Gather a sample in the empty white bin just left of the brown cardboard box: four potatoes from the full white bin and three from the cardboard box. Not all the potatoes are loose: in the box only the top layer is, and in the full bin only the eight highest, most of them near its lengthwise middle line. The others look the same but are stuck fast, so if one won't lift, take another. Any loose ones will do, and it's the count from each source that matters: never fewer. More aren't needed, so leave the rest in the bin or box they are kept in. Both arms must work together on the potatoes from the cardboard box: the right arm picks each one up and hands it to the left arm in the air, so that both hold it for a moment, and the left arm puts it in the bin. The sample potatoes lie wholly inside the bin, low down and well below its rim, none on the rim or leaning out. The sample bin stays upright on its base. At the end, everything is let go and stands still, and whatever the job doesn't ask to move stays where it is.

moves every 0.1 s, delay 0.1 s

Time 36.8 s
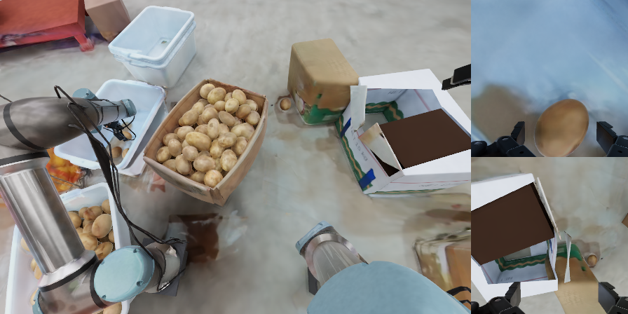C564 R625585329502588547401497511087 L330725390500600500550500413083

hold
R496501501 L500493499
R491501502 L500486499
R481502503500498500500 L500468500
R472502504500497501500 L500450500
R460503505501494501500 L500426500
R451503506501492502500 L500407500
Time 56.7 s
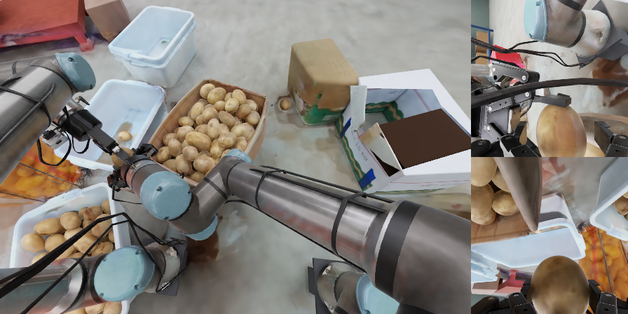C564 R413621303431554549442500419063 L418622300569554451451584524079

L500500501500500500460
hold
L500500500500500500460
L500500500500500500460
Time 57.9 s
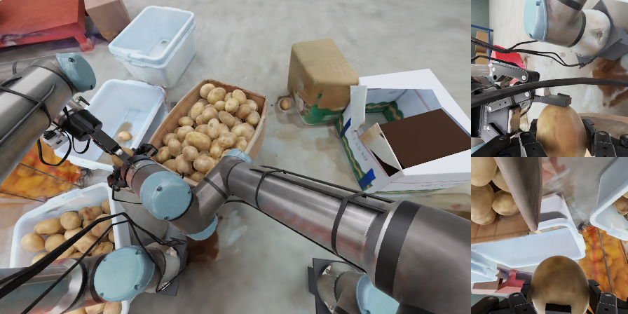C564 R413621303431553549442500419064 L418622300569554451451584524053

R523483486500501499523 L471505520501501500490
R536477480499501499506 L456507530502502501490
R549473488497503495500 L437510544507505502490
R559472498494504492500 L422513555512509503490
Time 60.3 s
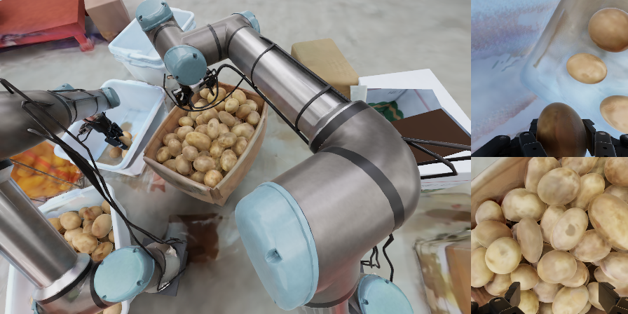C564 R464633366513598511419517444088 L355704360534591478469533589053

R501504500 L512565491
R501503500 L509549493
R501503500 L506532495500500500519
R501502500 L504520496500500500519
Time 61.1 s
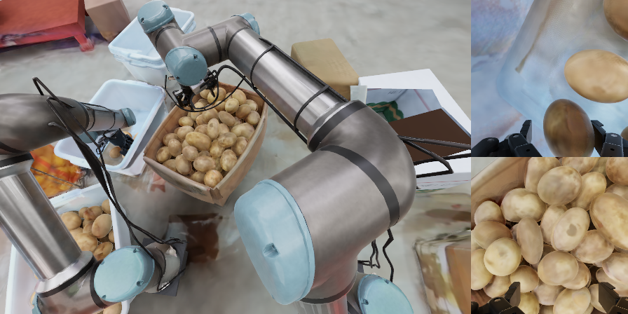C564 R464634366514598511418517445088 L359724357534591478469533589069

hold
hold
hold
hold
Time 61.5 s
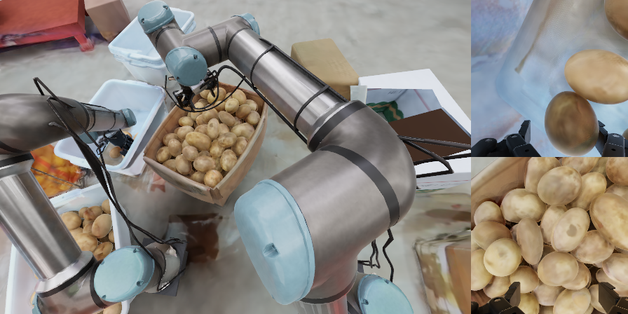C564 R464635366514598510418517445088 L359725357534591478469533589071

hold
R501506500504499502500 L499493501
R503513499507497505500 L498487501
R504528501516495511500 L494470503
R506542503524492517500 L491453507
R505548506521493516500 L487430510
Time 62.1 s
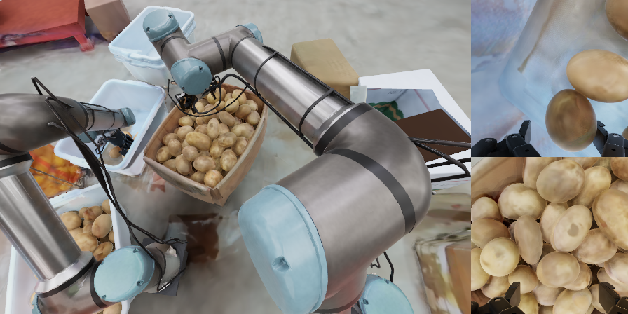C564 R464638366510598516419517444088 L359722357534591477469534589071

R504548508516495512500 L484412512
R503541508509497507500 L481398513
R501534509505498504500 L480388514
R500523507502499502500 L480392513
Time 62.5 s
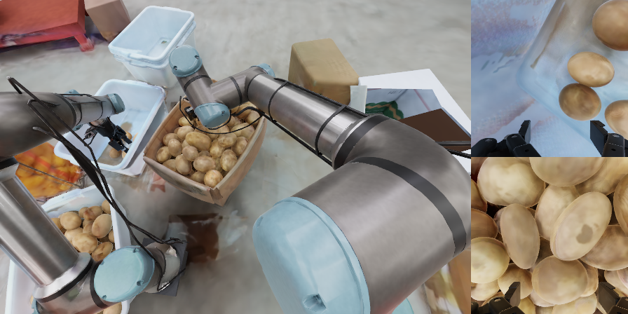C564 R465650368498595531420517443088 L355704360534591477469534589071

R500516505 L482398512
R500509503 L485418509
R500505501 L489436507
R500503501500500500460 L492458504
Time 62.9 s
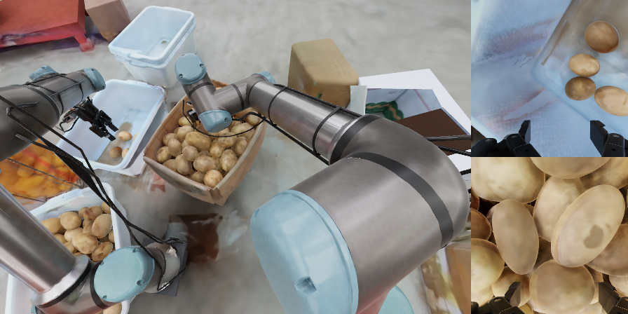C564 R465654369497595532420517443088 L351680363534591477469534589071

R500501500500500500460 L495474502
R500500500500500500460 L497485501
L498492501
R500499500500500500460 L499495501
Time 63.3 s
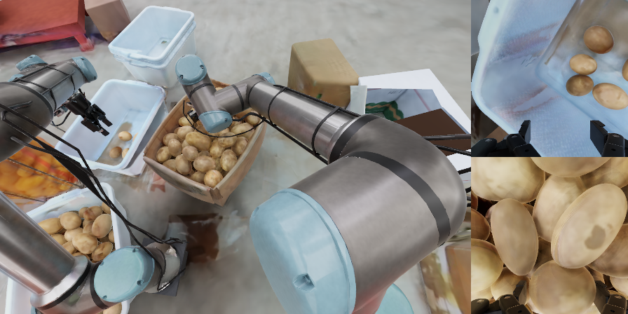C564 R465655369497595532420517443072 L350673363534591477469534589071

R500499500500500500460 L499496501
R500499500500500500460 L499497501
R500499500500500500460 L499498501
hold
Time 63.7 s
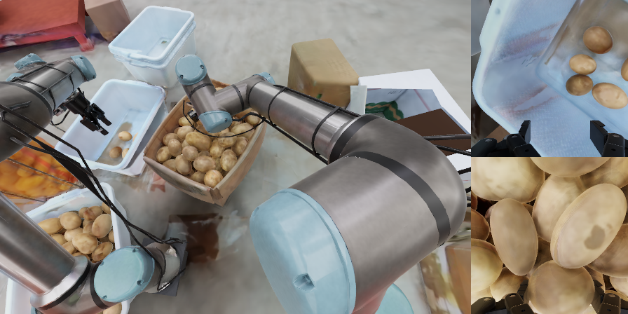C564 R465655369497595532420516443068 L350672364534591478469533589071

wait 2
R500493500 L502497498
R500488500 L504492496499500500500
R500476500 L508479491496499499511
R499466500 L512468486494497498511
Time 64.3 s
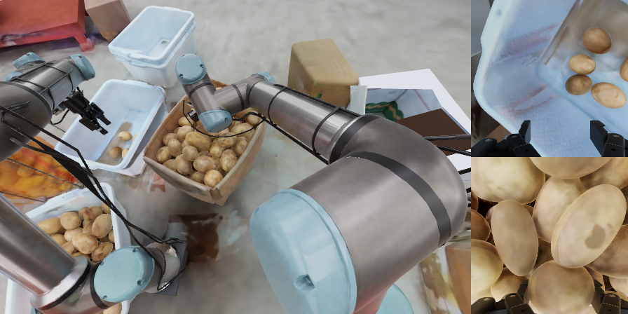C564 R466654369497595531420516442068 L350671364534591478469533589071

R499447500 L518450480488494496511
R498432499 L523434476484491494511
R492421492504498505490 L528422471478488492500
R486415484507496509490 L531414468474486491500
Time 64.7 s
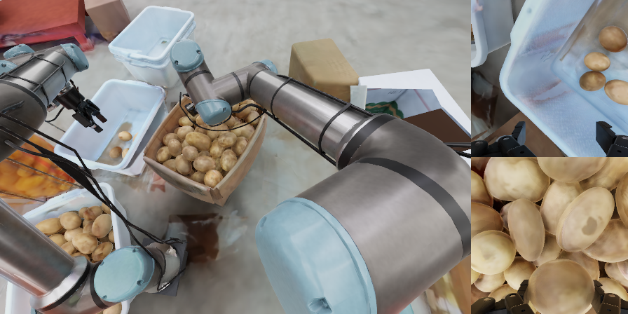C564 R466643369497595531420516442068 L353660359537588472467541585082

R473425468512493516490 L535412463471485490500
R462436454515490520490 L539411460470484490500
R449457438519488525490 L545417455469484490500
R440472425521486529490 L550423451469484490500
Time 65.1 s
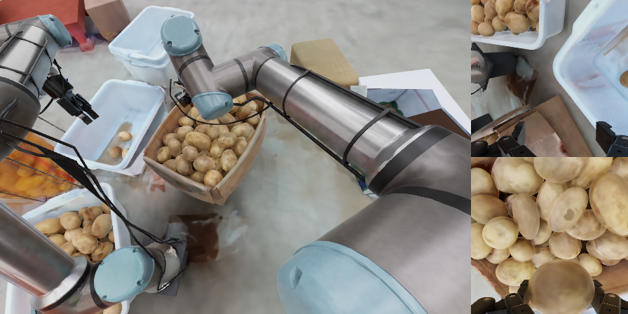C564 R460625363485591539421513440068 L361639351548577458461562568082

R433484416523485531490 L557434446470484490500
R430491410523484533490 L562443443470484490500
R428494407524483533490 L567457439470484490500
R428495405524483534490 L572468435469484490500
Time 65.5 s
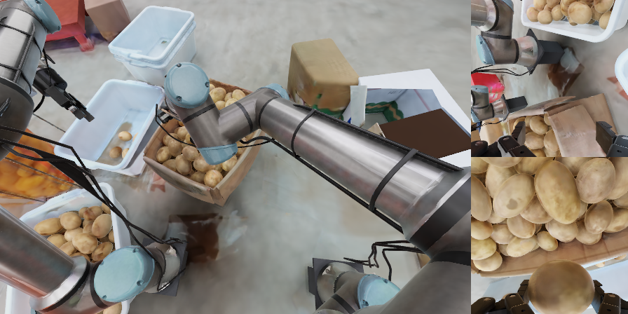C564 R445621345459576551426506433068 L374623338560560448460580545082

R429496404524483533490 L574479434470484490500
R429497403523484533490 L575487434471485491500
R436499411520486528490 L568492440476487492500
R442499418516488523490 L561496446481490494500
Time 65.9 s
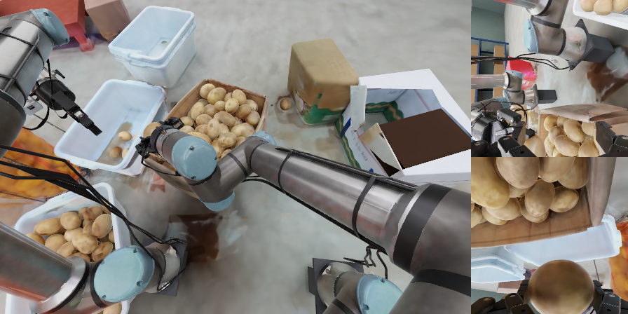C564 R427620324435550557435502424068 L391616322572542444462591519082

R456500435511492517490 L547498458487493496500
R467500450507495511490 L536499468491496497500
R479501467504497507490 L523500479495498498500
R487501480502498503490 L514501488497499499500
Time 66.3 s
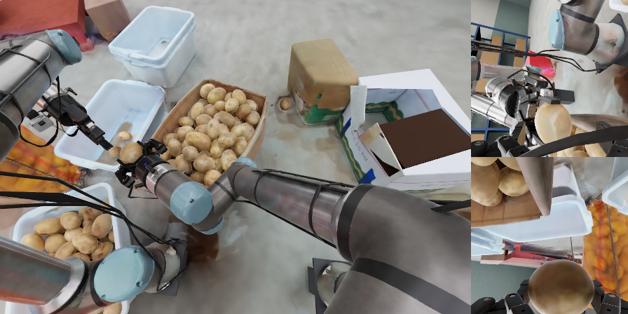C564 R415619307424533556441501419068 L403615311577531444465594505082

R493501489 L508501494
R496500494 L504501497
R498500497 L502501499
R498499498
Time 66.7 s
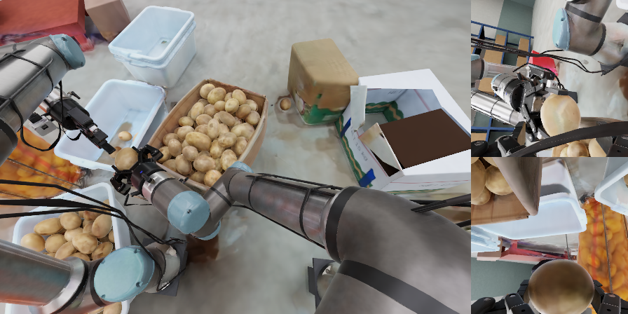C564 R413620304423531555442500418068 L405615309577530444466594503082

hold
hold
hold
hold
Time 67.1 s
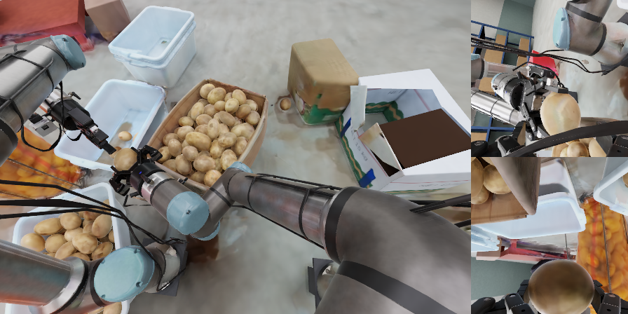C564 R412620303422531555442501418068 L406616309577530444466594503082

hold
L503502497
L506504494
L515509486501499499500
L524512480
L529514477
L532514476
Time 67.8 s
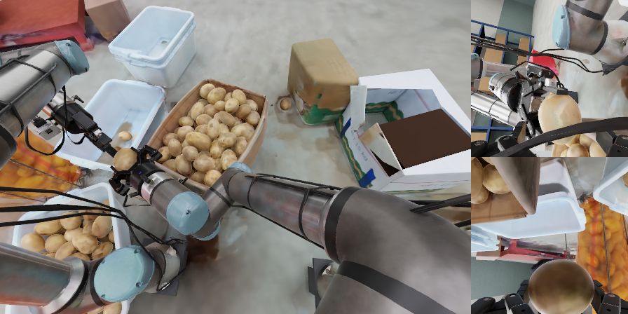C564 R412619303422531555442501418068 L409618306578530445466594503082

L528512479
L524510482
L516506487
L510504492
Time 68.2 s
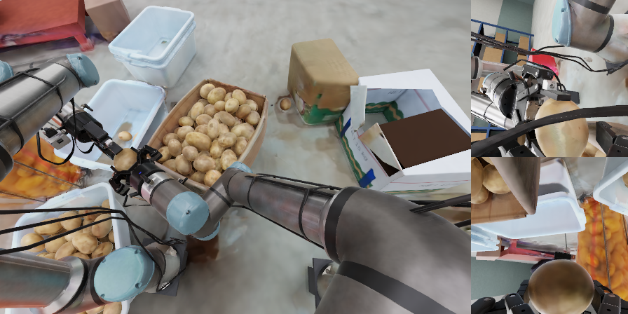C564 R412620303422531555442501418068 L416621301578529445467594503082

L505502496
L503501498
L501500499500500500460
L500500500500500500460
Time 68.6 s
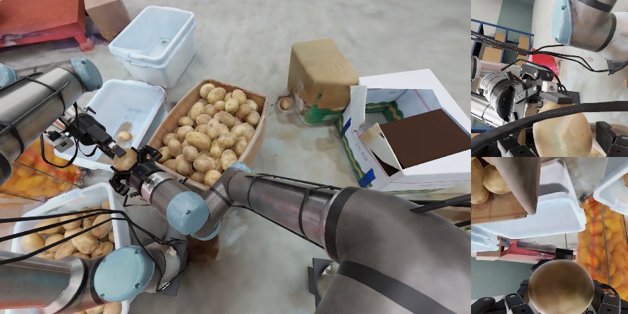C564 R412620303422531555442501418068 L417621300578529445467594503082

L500499500500500500460
hold
L500500500500500500460
L500499500500500500460
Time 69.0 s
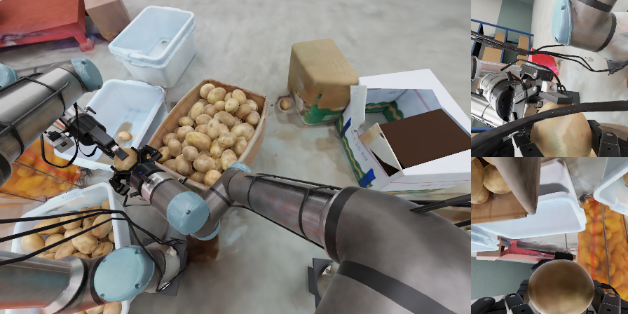C564 R412619303422531555442501418068 L417621300578530445467594503063

L500499500500500500460
L500499500500500500460
hold
R501500500500500500520
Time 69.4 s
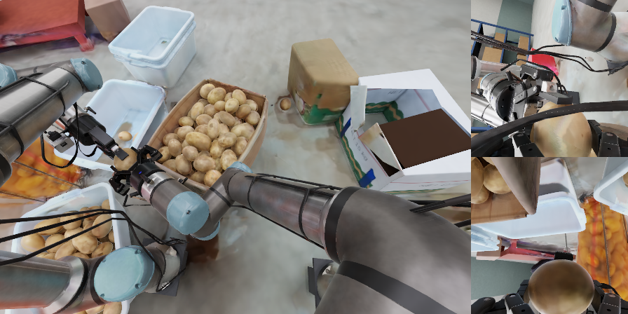C564 R412619303422531555442501418068 L417621300578530445467594503063

R501500499500500500520
R506498496500500500520 L494500504
R511496492500500500520 L489500507
R528490484500499500518 L473502519500500501490
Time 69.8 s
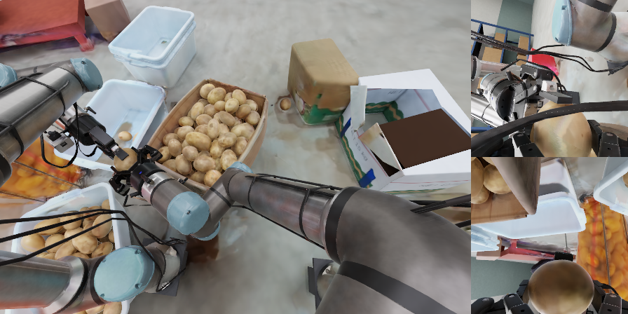C564 R413619303422531555442501418078 L417621300578530445466594503063

R544484476501499499500 L458504528501500501490
R562482486502494493500 L440506543503499505490
R576482497504489487500 L426508554504499509490
R577488522505483478500 L420510567507499514490
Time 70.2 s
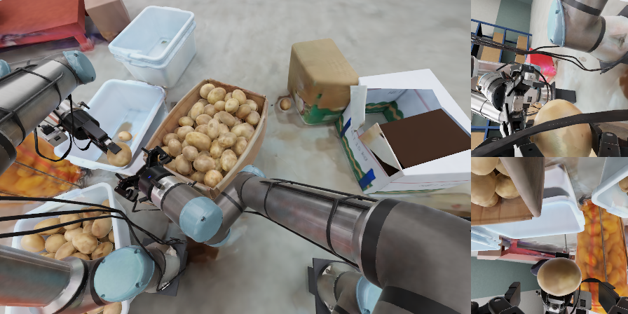C564 R422616299422532554444502417088 L409622306578531446465594504063

R575494543507478472500 L418512577508499518490
R570499560508474467500 L425516588510499521490
R566502570508471464500 L432518596511499523490
R563502577509469463500 L441520603511499524490
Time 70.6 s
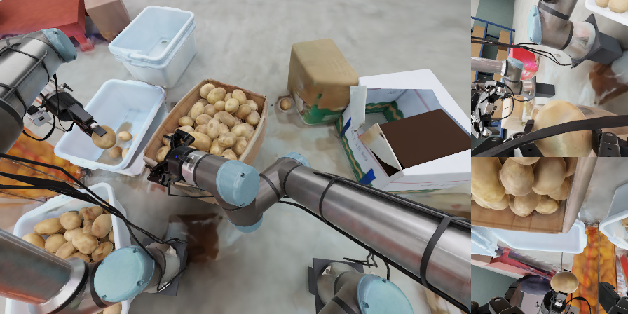C564 R440615308423547543460518410088 L390624324573545449453588510063

R562502580509468462500 L448521608512499524490
R562502581509467462500 L454522611512499524490
R562503582509467461500 L457522613512499524490
R562503582508467461500 L459523613512499524490
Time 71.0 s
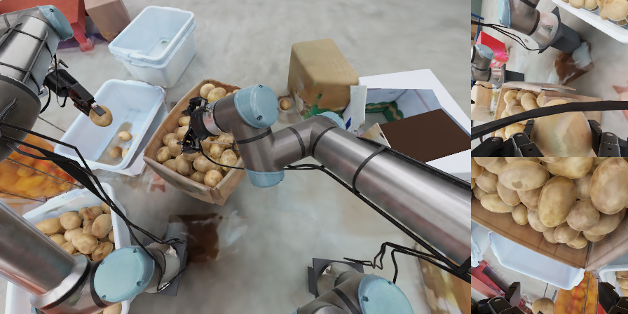C564 R454616328433568529493533406088 L377629349563563454436575517063

R562505583508467460500 L460523614512499525490
R562505583508467460500 L461527613512499525490
R562505584509467460500 L461531612512499525490
R562505584509467460500 L464545606512499525490
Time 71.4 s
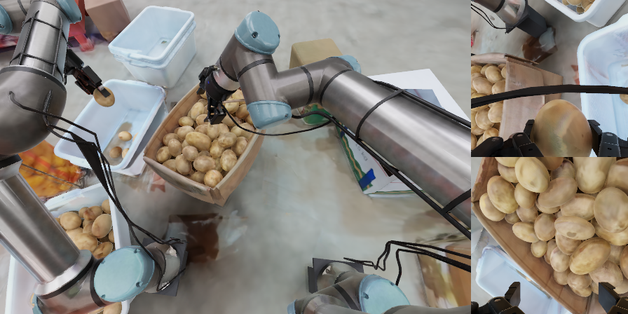C564 R469617348452586519529536411088 L368635376548579462423559524063

R562505585509467459500 L467557600512499524490
R561510584509468460500 L473575584512499523490
R560515584508470462500 L479589570511499521490
R551532571507474467500 L487602549509499517490
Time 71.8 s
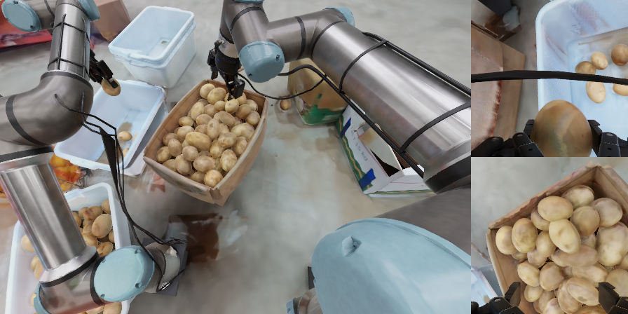C564 R484619368478596517562527427088 L360647400531590471413539528063

R542546559506478472500 L494611531507499513490
R529548540504484480500 L501617514504499509490
R518545526503489486500 L505620502502499505490
R509532514502494492500 L508621494501500503490
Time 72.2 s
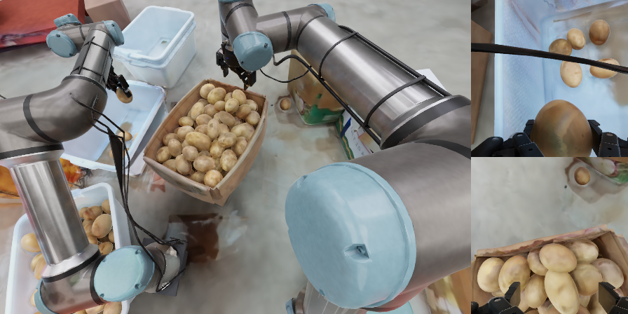C564 R495628383499598520580513441088 L358672410521595477408527530063

R504522507501497496500 L510621489
R501513502 L510616487
R500507501 L510612486
R499504500 L509595488
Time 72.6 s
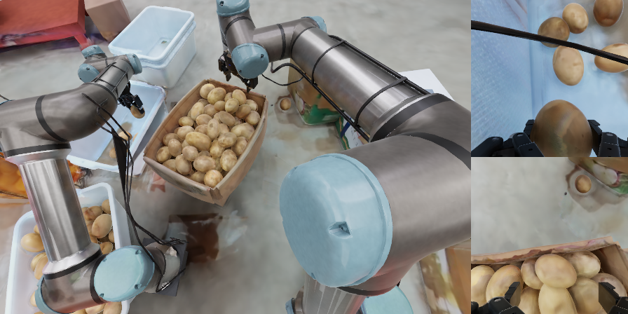C564 R497633386503598521583510444088 L360700408519596478408525530063

R499503500 L507581489
R499502500 L506562492
L504547493
L503532495500500500518
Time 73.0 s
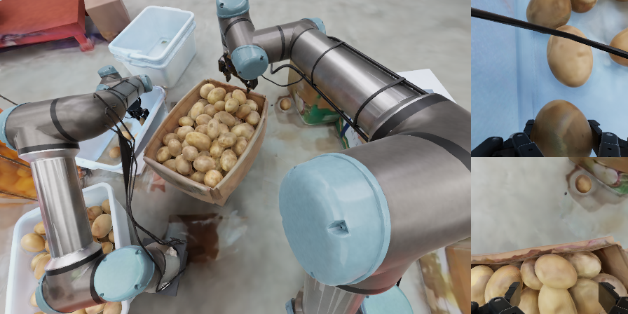C564 R497634386503598521583509445088 L362720406519596478408525530063

L502521497500500500518
L501512498500500500518
L500507499500500500518
L500505499500500500518
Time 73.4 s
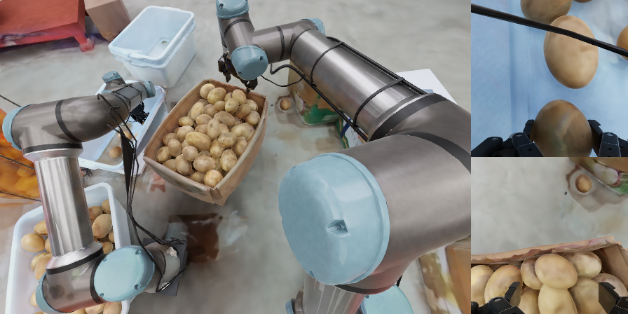C564 R496634386503598521583509445088 L363726405519596478408525530071

L500504499
L500503499
hold
hold
